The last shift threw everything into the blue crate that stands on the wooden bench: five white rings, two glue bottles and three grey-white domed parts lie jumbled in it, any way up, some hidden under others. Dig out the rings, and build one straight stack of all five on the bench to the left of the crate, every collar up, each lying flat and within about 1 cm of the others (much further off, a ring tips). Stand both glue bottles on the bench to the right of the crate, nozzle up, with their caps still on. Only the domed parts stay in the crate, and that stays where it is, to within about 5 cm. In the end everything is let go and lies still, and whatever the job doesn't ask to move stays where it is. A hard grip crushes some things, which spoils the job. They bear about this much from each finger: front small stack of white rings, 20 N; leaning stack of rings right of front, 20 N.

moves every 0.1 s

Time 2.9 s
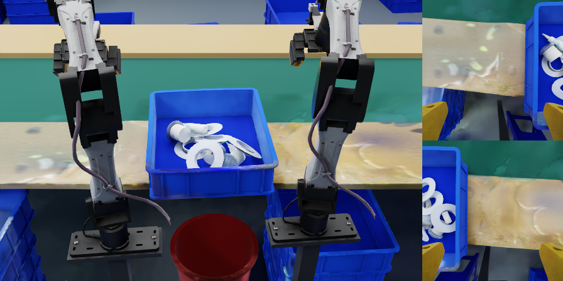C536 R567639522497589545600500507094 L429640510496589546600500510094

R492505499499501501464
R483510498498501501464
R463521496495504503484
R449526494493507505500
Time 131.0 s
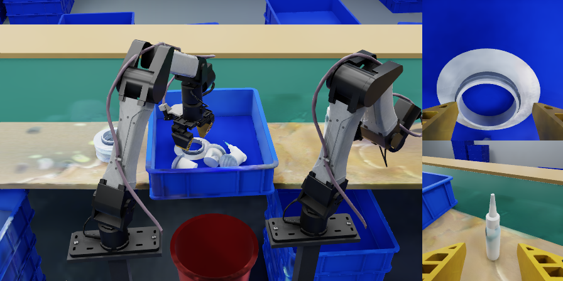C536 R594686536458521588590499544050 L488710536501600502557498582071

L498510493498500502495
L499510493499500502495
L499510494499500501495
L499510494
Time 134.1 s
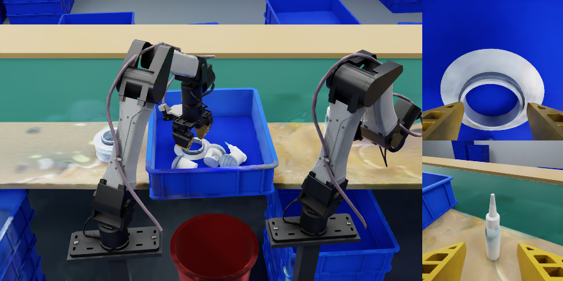C536 R594686536458521588590499544050 L488710535500600501557500582060

L500510496500500501495
L500510496500500501495
L500510495499500501495
L501510496499500501495
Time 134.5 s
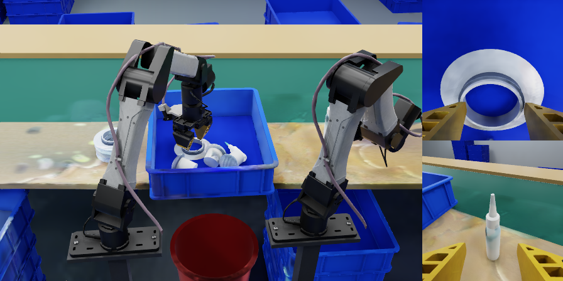C536 R594686536458521588590499544050 L488711536500600502557498582054

L501510496499500501495
L498509491
L497506491
L497505492
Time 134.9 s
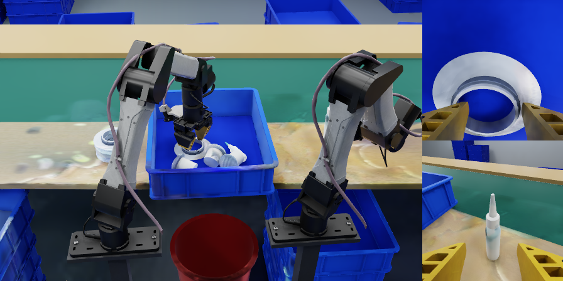C536 R594686536458521588590499544050 L488712536500600502557498582051

L497505492
L496505493
L496505493
L496505493
L497505493
L497505493
L497505493
L496505493
L496505493
L496505493498499501539
L497505493498499501539
L493506488496499503519
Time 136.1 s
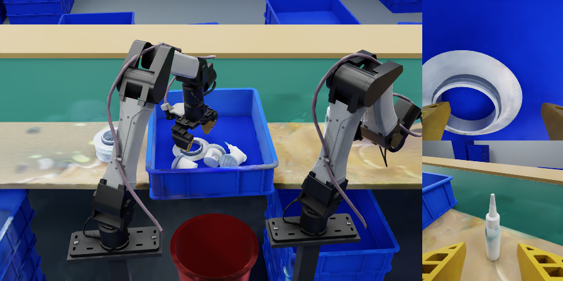C536 R594686536458521588590499544050 L490711539503600506558493581089

L492508485494499504500
L492508485494499504500
L492508485495499504500
L492505486495499504500
L492503486494499504500
L492496486495499504500
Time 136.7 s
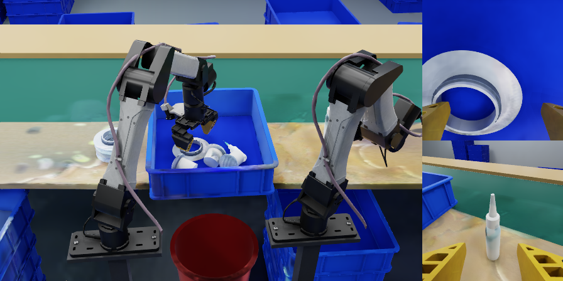C536 R594686536458521588590499544050 L489711537502600505558495582089

L492489486495499503500
L495473493498499502500
L497458496
L503451506504499499500
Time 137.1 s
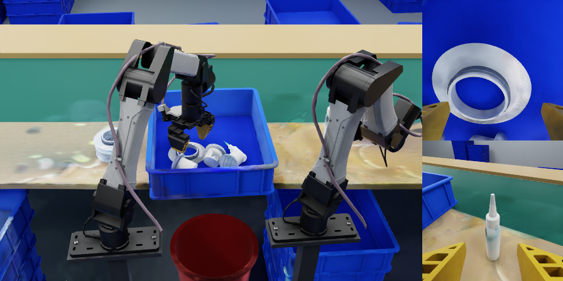C536 R594686536458521588590499544050 L487708532497600494558506582089

L505451512508499497500
L504461510508499497500
L503469508507499498500
L503475507506499498500
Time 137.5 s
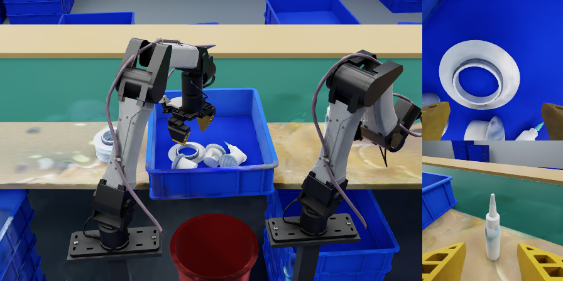C536 R594686536458521588590499544050 L487703533498600496558504582089

L503476507506499498500
L502476507506499498500
L503477507506499498500
L502480506505499498500
